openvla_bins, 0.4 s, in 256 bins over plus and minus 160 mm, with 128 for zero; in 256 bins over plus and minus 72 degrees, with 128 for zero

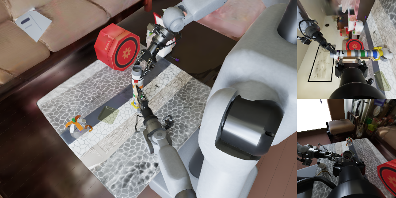R -54 -121 929, -55 74 39, -56 -67 48, 56. L -56 -40 964, -36 -76 54, -1 58 81, 67. Camera 992, 0 -58 -82

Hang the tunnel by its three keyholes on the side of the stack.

129 130 126 128 128 128 42 129 129 125 128 128 128 239
